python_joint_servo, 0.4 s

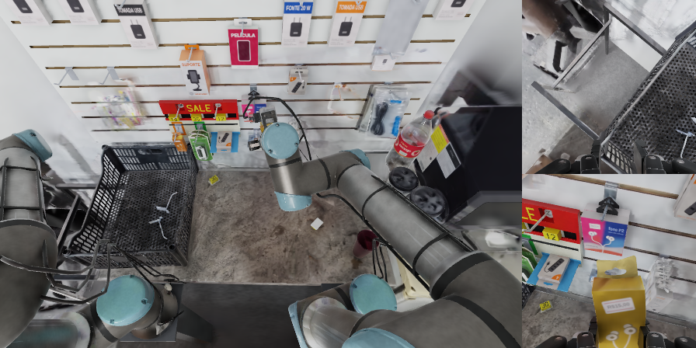R joints 109 -104 128 -152 -100 -178, 445 -59 484, 63 4 -77, 19 -98 11, 40. L joints 127 -98 115 -112 -90 -183, 271 678 421, 7 6 -100, 64 -77 0, 37. Camera -128 -32 1162, 55 0 -83, 0 -100 0
right.servo_j([1.904, -1.813, 2.225, -2.655, -1.742, -3.100])
right.gripper.move(0.040)
left.servo_j([2.220, -1.706, 2.003, -1.958, -1.563, -3.188])
left.gripper.move(0.037)

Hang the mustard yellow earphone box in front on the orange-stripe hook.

right.servo_j([1.944, -1.813, 2.238, -2.677, -1.764, -3.083])
left.gripper.move(0.036)
